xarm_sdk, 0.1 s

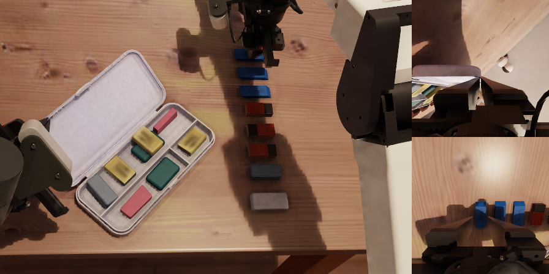R 481 -200 26, 1 -2 -100, -100 -1 -1, 26. L 311 98 74, 84 -28 -46, 53 57 63, 2. Camera -22 4 696, 45 -16 -88, -6 -99 15
right.set_servo_cartesian([481.2, -200.0, 26.3, -179.2, -0.9, -89.5])
right.set_gripper_position(254)
left.set_servo_cartesian([311.4, 97.9, 73.8, 125.9, 39.0, 95.9])
left.set_gripper_position(21)

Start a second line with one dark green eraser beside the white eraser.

right.set_servo_cartesian([479.0, -199.7, 47.1, -179.4, -0.5, -89.5])
right.set_gripper_position(248)
left.set_servo_cartesian([311.5, 97.9, 73.9, 125.8, 39.1, 95.8])
left.set_gripper_position(0)
